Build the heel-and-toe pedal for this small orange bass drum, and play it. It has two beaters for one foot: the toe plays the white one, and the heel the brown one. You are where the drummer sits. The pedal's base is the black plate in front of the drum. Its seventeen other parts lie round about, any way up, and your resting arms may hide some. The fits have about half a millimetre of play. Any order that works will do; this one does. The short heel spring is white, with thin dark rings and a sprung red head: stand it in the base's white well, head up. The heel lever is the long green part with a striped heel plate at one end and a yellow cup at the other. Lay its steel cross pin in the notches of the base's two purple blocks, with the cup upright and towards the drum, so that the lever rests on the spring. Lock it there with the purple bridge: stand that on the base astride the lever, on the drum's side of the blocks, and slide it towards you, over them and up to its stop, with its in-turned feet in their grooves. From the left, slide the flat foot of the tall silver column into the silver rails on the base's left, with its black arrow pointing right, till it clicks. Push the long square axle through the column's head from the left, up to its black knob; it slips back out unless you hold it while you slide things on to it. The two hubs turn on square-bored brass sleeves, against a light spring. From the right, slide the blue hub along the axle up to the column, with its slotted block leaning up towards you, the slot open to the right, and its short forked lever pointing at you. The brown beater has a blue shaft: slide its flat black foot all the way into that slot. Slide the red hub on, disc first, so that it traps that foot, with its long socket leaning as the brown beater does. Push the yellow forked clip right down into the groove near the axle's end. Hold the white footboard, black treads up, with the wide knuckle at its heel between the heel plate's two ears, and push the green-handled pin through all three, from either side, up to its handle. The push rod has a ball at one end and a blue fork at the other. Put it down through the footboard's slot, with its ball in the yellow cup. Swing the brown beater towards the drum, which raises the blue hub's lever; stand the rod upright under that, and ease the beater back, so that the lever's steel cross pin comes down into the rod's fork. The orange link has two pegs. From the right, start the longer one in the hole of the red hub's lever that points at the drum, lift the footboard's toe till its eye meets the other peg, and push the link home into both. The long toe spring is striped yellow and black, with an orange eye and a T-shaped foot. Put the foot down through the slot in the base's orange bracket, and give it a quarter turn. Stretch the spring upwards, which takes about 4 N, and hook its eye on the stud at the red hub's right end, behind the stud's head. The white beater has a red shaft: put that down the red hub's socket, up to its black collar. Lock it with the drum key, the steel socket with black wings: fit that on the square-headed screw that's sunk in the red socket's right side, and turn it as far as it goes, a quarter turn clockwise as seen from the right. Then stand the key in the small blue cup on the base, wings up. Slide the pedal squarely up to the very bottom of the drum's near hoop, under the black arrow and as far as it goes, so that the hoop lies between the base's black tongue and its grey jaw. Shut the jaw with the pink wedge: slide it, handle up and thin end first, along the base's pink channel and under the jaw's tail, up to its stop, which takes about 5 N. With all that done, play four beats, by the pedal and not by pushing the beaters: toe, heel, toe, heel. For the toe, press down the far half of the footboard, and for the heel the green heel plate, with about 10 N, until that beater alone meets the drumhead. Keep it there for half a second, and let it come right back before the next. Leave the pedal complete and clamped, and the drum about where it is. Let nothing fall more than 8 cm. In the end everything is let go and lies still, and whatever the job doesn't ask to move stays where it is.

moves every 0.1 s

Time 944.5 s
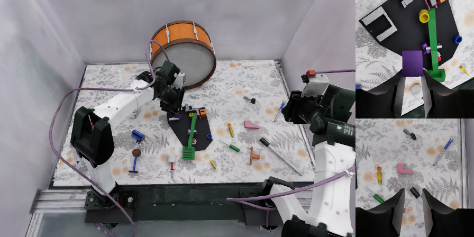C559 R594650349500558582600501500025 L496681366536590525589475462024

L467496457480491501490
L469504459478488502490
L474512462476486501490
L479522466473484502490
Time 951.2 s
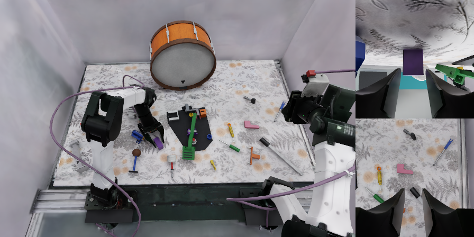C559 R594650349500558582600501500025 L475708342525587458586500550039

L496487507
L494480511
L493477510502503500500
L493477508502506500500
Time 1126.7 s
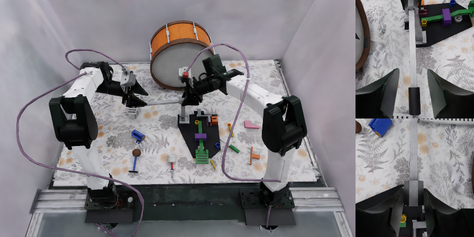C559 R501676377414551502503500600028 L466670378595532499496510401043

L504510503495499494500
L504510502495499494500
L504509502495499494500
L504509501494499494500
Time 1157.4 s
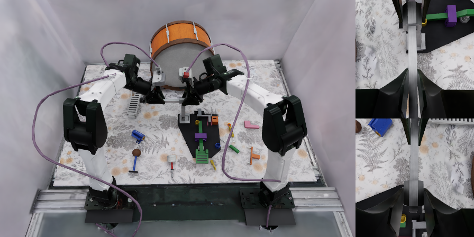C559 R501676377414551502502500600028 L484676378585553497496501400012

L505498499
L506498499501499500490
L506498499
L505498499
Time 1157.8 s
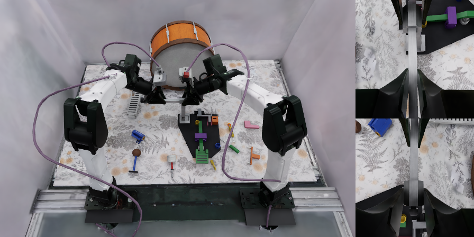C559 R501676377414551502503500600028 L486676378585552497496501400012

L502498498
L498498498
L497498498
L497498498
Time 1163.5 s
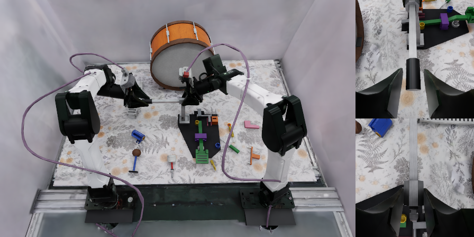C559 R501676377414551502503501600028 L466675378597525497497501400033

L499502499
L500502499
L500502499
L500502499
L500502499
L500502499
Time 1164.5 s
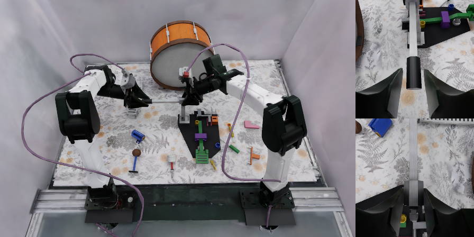C559 R501676377414551502503501600028 L466676378597526497497502400033

hold
L500498499
L500498499
L500498499
L500498499
L500498499
L500498499
L500498499500500500466
L500499500500500500466
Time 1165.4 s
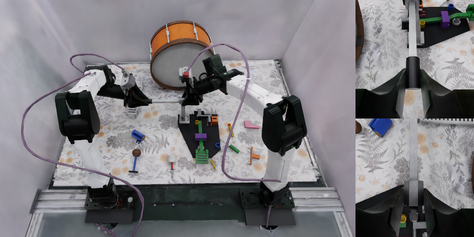C559 R501676377414551502503501600028 L466676378597526497497502400021

L500499500499500500479
L500500500499500500480
L500500500499500500480
L500500500499500500480
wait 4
L504498499501501500490
L507497498
L509497498502502500490
L511496499503502500490
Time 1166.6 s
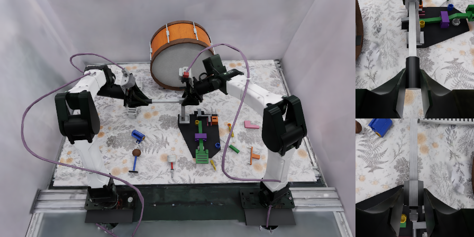C559 R501676377414551502503501600028 L466675378596526497497501400020

L511497499502501499490
L513497499501501499490
L513497499499501499490
L513497499498501499490
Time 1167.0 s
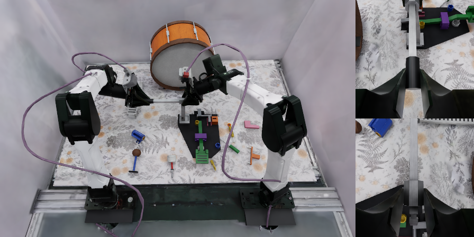C559 R501676377414551502503501600028 L467675378596527497497501400020

L513498499500501499490
L514498499503501498490
L516498499505502498490
L518498499506502498490
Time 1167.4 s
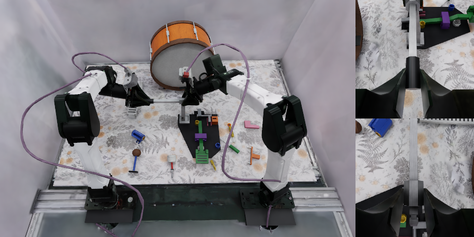C559 R501676377414551502503501600028 L468675378596528498498501400020

L520498499504502497490
L519498499502502497490
L515498499
L513499499499501498490
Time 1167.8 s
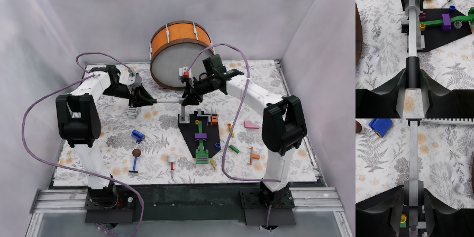C559 R501676377414551502503501600028 L471675378596528498497502400020

L510499499
L508499499
L507499499
L507499499502501498490
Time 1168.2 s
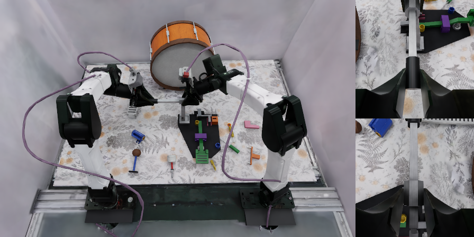C559 R501676377414551502503501600028 L472675378596528497497500400020

L507499500503501498490
L507499500502501498490
L506499500
L505499500
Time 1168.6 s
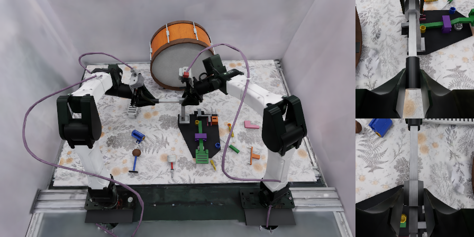C559 R501676377414551502503501600028 L474675378596528497496502400020

L501498499
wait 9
L501499498
L501499498
hold
hold
hold
L503499499501501499490
L506498499502501500490
L508498499503501500490
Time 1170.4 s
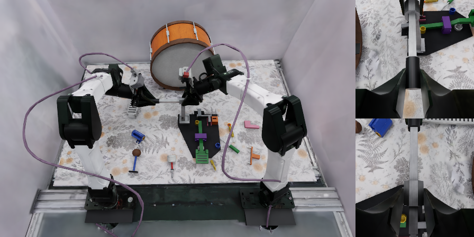C559 R501676377414551502503501600028 L474675378596527497496503400020

L510498499503500499490
L512497499502500500490
L514497500500501500490
L516497501499502500490
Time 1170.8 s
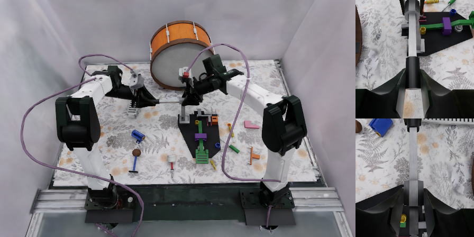C559 R501676377414551502502500600028 L474675378596527499498502400020

L518497502498502500490
L519497502500502500490
L521497501502503500490
R498500500 L521498501504503500490
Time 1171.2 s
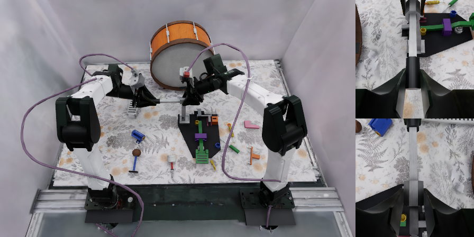C559 R502676377414551502503501600028 L475675378596527499499501400020

R498500499 L523498501506503500490
R497500499 L500500500500500500490
R498500500
R497500500
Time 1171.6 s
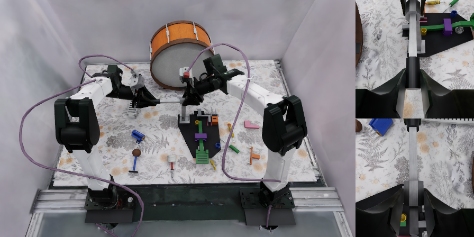C559 R501676377414551502502500600028 L474675377596526500500502400020

R498500500 L503500501
L503500502
L503500502
L503500503498501500514
L503501504498501500507
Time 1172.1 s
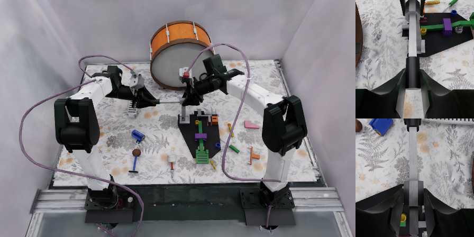C559 R501676377414551502502500600028 L474675377596526500500503400020

L503501503498501500506
L502503508
L502503507
L502503507
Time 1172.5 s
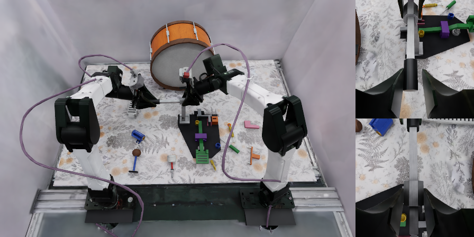C559 R501676377414551502502500600028 L475674377597525499499500400027

L502503506
L501504505
L500504505
L499504504
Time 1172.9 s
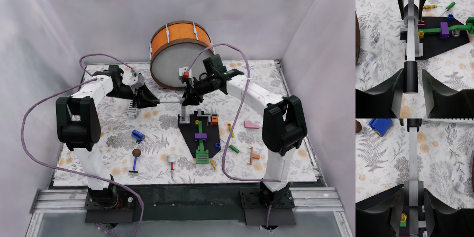C559 R501676377414551502503501600028 L476674377597524498498499400027

L499504504
L498503504
L498503503
L497503503
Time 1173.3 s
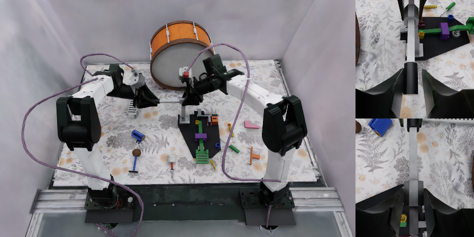C559 R501676377414551503504501600028 L476674377597524498498499400027

L497503503
L497503502
L497503502
L498502502
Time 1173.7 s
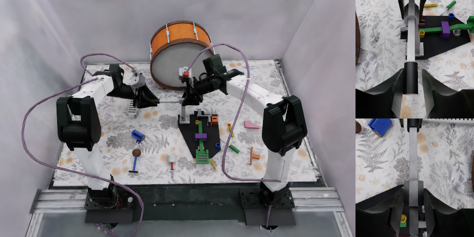C559 R501676377414551503504501600028 L476675377597525498498500400027

L498502502
L499501502
hold
hold
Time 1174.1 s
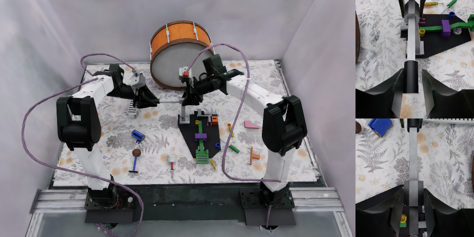C559 R501676377414551503504501600028 L475675378597526498498500400027

hold
L498500501
L496501501
L494501501
L493501500
L493500499
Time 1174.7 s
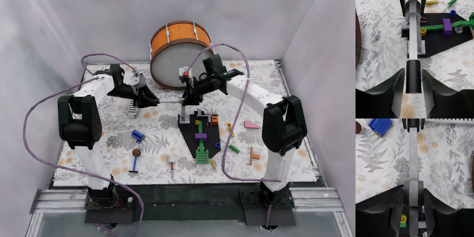C559 R501676377414551503504501600028 L475676378596526498497501400027

L494499499
L494498499
L495498499
L495498499
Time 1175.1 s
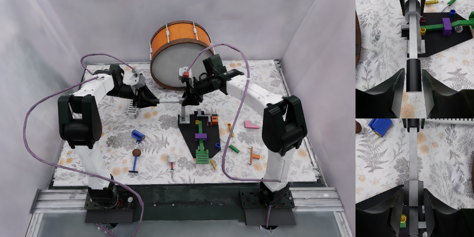C559 R501676377414551502503501600028 L475676378596526497497501400027

L495499499
L496499499
L498499500
L500498499
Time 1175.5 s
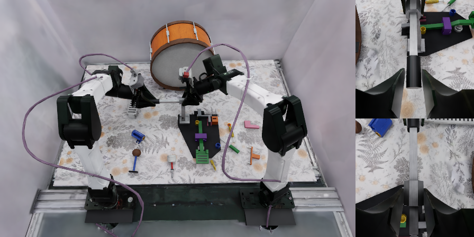C559 R501676377414551502503501600028 L474676378596526498498500400027

L500498499
L501499500
hold
hold
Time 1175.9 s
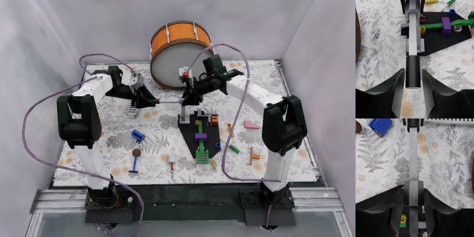C559 R501676377414551502503501600028 L474676378596526498498500400027

hold
L500499500500500499473
L500499500500500499473
L500499501500500499480
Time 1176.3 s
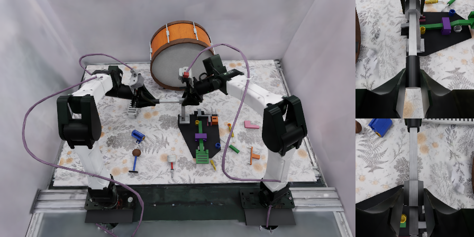C559 R501676377414551502503501600028 L474676378596526498498500400020

L500499501500500499480
L500499500500500499480
L500499500
L500499500
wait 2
L503499500501501499490
L506498499
L509498499502501500490
L511498499
L512498498
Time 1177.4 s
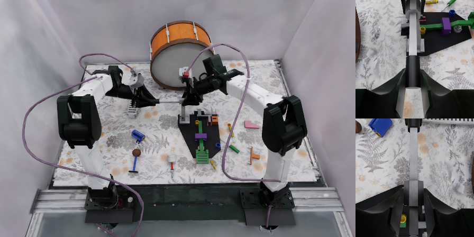C559 R501676377414551502503501600028 L474676378596526498498499400020

L512498499500501499490
L514498499499501500490
L515498499498502500490
L517498499500502500490
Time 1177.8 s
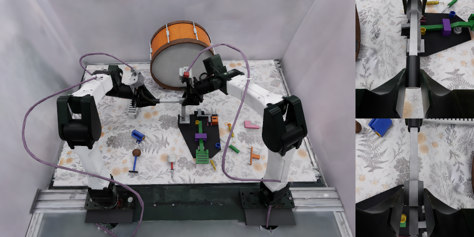C559 R501676377414551502503501600028 L474676378597526499499497400020

L519498498502502500490
L520498498504502500490
L521498497506502500490
R497500499 L522498497504503500490
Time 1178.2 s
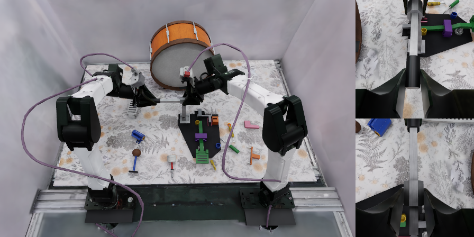C559 R502676378414551503504501600028 L475676379597526500501498400021

R497500498 L523499497502503500490
R497500498 L524498497500504500490
R497500498 L524499497499504500490
R497500498 L520499496500503500490
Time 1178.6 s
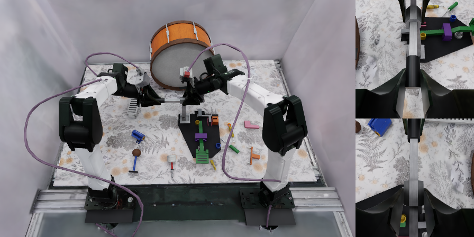C559 R502676378414551503503500600028 L480675379597525498498499400020

R497500499 L514500497501501500490
R498500499 L512500497503500500490
R498500499 L514500498505501501490
R498500499 L515499498504501501490
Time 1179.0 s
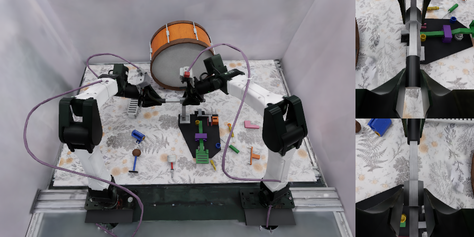C559 R502676378414551503503500600028 L480676378597524498499498400020

R497500499 L517499498501501501490
R497500499 L519499498500502501490
R497500499 L520499498500502502490
R497500499 L522499497502502502490
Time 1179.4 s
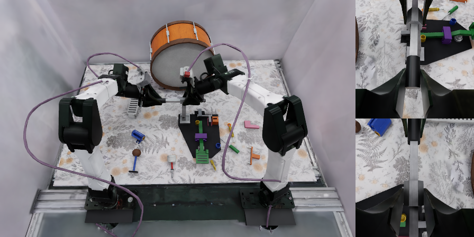C559 R502676378414551503504501600028 L481676379597524499500496400021

R497500499 L524499497504503502490
R496500498 L525499497506503502490
R495500497 L525499496508503502490
R495500497 L526500495506503502490
